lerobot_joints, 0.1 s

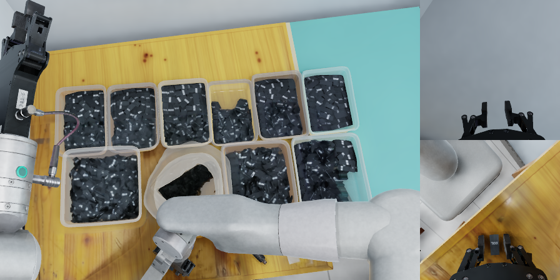R joints 68 18 -104 -91 4 22 61, 275 35 20, -20 17 -97, 66 75 -1, 29. L joints -46 11 16 -123 -88 25 71, 536 116 588, 98 -19 3, -15 -68 72, 26. Camera 241 -43 1020, 29 -4 -96, -15 -99 0
{"right_j1.pos": 67.8, "right_j2.pos": 17.9, "right_j3.pos": -103.6, "right_j4.pos": -91.0, "right_j5.pos": 3.9, "right_j6.pos": 22.5, "right_j7.pos": 61.3, "right_grip.pos": 41, "left_j1.pos": -45.8, "left_j2.pos": 11.0, "left_j3.pos": 16.4, "left_j4.pos": -123.3, "left_j5.pos": -88.5, "left_j6.pos": 24.6, "left_j7.pos": 71.0, "left_grip.pos": 37}

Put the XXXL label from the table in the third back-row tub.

{"right_j1.pos": 67.5, "right_j2.pos": 17.7, "right_j3.pos": -103.9, "right_j4.pos": -90.5, "right_j5.pos": 3.8, "right_j6.pos": 22.2, "right_j7.pos": 60.9, "right_grip.pos": 42, "left_j1.pos": -45.8, "left_j2.pos": 11.0, "left_j3.pos": 16.4, "left_j4.pos": -123.3, "left_j5.pos": -88.5, "left_j6.pos": 24.6, "left_j7.pos": 71.0, "left_grip.pos": 38}
